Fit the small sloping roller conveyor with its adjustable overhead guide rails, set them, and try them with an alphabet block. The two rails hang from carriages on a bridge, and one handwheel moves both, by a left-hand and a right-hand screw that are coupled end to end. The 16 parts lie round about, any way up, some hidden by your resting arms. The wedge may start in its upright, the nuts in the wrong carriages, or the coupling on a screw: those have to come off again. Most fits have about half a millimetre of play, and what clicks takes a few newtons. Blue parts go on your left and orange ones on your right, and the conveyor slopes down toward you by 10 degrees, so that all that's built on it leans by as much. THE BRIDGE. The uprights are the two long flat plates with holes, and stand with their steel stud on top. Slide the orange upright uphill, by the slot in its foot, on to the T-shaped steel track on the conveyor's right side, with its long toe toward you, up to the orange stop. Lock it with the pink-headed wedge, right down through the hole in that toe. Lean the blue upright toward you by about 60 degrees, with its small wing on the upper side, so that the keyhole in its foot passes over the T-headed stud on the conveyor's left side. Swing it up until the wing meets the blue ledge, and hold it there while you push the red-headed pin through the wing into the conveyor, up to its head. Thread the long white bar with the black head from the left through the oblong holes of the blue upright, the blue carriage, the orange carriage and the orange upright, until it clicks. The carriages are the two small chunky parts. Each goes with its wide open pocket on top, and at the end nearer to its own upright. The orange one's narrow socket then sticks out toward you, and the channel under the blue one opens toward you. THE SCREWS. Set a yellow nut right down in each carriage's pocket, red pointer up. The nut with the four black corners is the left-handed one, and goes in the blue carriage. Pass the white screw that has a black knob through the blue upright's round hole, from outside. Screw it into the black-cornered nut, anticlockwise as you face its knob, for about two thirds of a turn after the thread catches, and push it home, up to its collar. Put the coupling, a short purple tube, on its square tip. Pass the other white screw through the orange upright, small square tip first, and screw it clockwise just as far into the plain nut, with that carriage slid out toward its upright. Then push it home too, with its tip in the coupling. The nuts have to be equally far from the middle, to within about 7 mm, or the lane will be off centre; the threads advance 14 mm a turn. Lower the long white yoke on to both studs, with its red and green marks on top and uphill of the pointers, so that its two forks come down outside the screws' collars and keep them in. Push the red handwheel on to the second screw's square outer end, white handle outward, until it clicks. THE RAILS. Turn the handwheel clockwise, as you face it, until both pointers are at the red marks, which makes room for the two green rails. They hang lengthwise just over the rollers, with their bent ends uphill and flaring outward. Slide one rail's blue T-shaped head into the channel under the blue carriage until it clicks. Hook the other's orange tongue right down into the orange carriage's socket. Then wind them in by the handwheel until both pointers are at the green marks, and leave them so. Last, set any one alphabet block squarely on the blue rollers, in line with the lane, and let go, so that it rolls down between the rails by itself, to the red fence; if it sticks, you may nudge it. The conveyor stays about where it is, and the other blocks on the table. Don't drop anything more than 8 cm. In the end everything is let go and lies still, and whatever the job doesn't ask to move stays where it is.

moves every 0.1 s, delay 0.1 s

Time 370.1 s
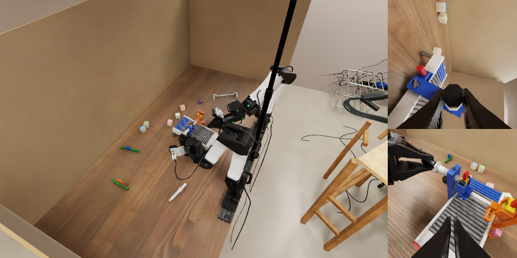C546 R518720475410544497491488599005 L482723458453514587487401508022

L502504504503499504490
L502504504503499504490
L501504503503499504490
L501504504503499503490
L502504505502500502490
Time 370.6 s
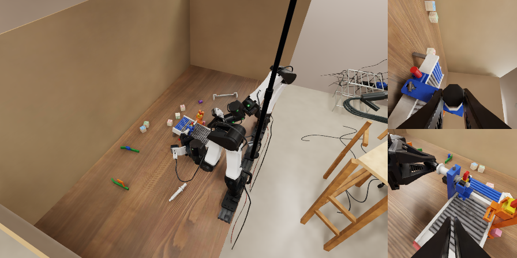C546 R518720475410544497491488599005 L483723460452504588496400503022

L503503506
L503503506
L503502507
L502502505
L500501503
